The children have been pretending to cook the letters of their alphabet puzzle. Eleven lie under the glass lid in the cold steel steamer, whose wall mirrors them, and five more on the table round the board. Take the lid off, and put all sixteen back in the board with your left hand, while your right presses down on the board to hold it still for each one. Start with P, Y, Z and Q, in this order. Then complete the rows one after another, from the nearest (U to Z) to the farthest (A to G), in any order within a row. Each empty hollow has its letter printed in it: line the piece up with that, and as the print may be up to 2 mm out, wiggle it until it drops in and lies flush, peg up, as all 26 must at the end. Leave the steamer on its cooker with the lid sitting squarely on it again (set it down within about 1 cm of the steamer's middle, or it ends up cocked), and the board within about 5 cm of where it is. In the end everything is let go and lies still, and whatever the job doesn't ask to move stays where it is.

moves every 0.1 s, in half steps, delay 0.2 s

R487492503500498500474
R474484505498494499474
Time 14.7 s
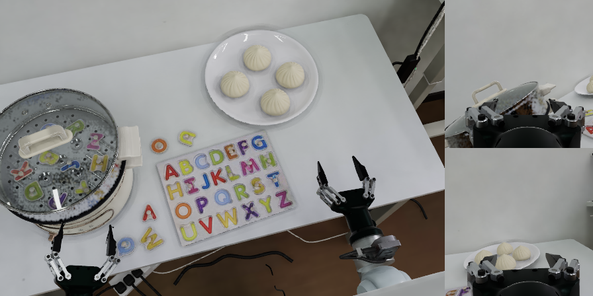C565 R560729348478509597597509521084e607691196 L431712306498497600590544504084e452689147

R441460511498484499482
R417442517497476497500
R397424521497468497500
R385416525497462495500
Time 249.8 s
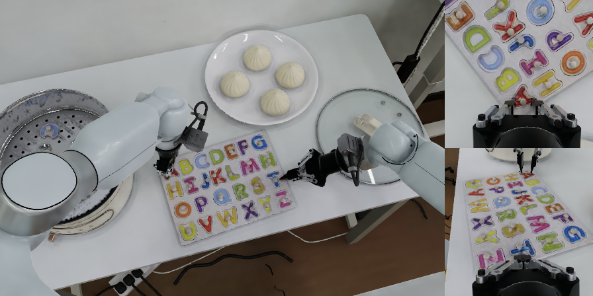C565 R533765348428569497496500600000e625671279 L462764352491600500474497403025e432637289

R503506497 L500486500
R503506497 L500472500
R503506497 L499434502501502498500
R503506497 L501402504
R503506497 L500376508502504494500
R503506497 L502366507500506492500
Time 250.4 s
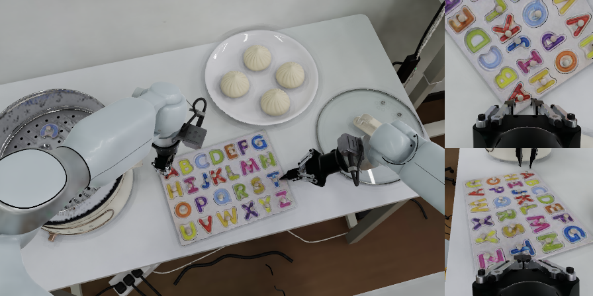C565 R533765348428569497496500600000e625671279 L462756352491600499474496404025e429632288

R503506497 L498360506500504492500
R503506497 L500360506502506492500e462432473
R503506497 L488364505500508492500e461436469
R503506497 L478368504501508490500
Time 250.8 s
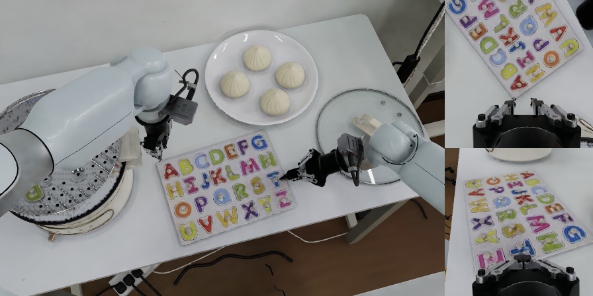C565 R533765348428569497496500600000e625671279 L461731352496600498471497404025e422617284

R503506497 L441388504501506490500
R503506497 L411408500500506492500
R503506497 L382446499498504491500
R503506497 L375470501499504489500e463480463
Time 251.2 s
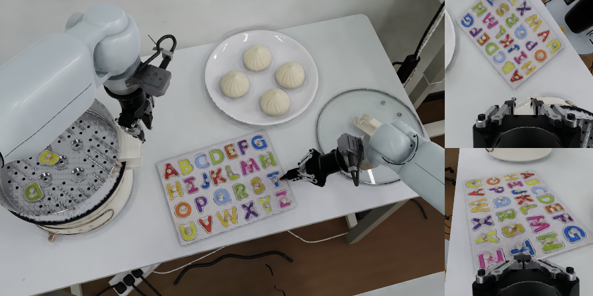C565 R533765348428569497496500600000e625671279 L453708352503600497465498406025e413607277

R503506497 L368490499498504491500e471488469
R503506497 L359494499500504494500
R503506497 L362494497498502493500
R503506497 L364500496496502493500
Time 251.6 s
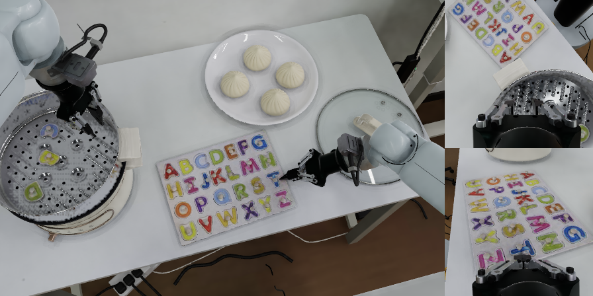C565 R533765348428569497496500600000e625671279 L429703351510599495459499409025e405605270

R503506497 L370514498498502493500e500528508
R503506497 L372524498500502494500e508538517
R503506497 L414564497499502498500
R503506497 L463602500497500495500
